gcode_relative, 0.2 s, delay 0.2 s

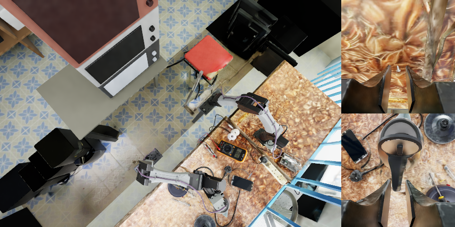R 375 -126 246, 80 -8 -59, -15 -99 -6, 23. L 375 364 34, 15 -2 -99, -9 -100 0, 23. Camera 22 -125 1271, -13 13 -98, 68 73 0

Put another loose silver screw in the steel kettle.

T1 G91 G1 X0.0 Y0.0 Z0.0 A0.0 B0.0 C0.0 S23.7
T2 G91 G1 X0.2 Y0.0 Z0.0 A0.0 B0.0 C0.0 S0.0
